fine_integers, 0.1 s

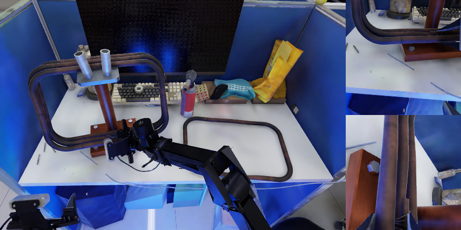R 485 172 86, 43 82 -38, 55 10 83, 29. L 247 292 138, 97 -2 -25, 0 -100 5, 88. Camera -3 2 719, 69 -8 -72, -8 -100 4
48510,17235,8608,11826,23192,17373,2873,24713,29187,13824,24518,481,18913,8780

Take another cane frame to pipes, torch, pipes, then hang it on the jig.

48039,16992,8751,11751,23293,17293,2896,24716,29188,13840,24519,477,18919,8780
